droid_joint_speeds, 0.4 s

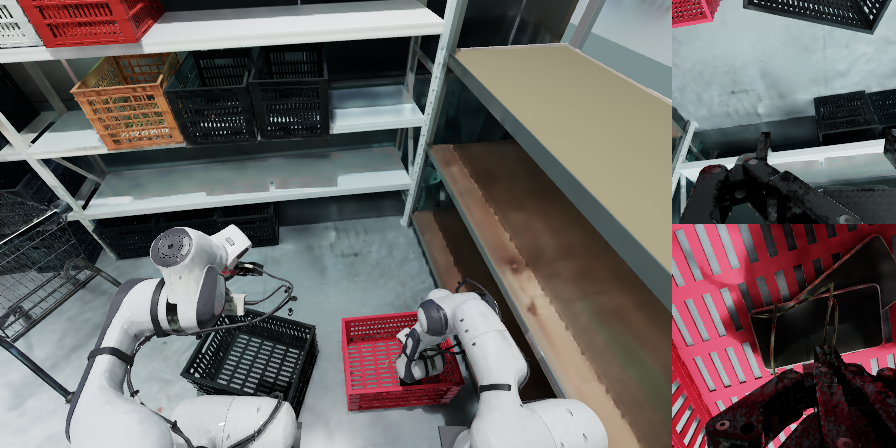R joints 11 92 -1 -99 -6 191 -66, 396 -219 113, -2 0 -100, -99 16 2, 4. L joints -1 -64 11 -161 8 125 3, 343 359 912, 46 0 -89, 1 100 1, 87. Camera -129 78 1607, 68 3 -73, 3 -100 -1

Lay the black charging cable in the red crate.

[0.00, 0.18, 0.00, 0.23, 0.00, -0.05, 0.00, 1.00, 0.00, 0.00, 0.00, 0.00, 0.00, 0.00, 0.00, 0.00]
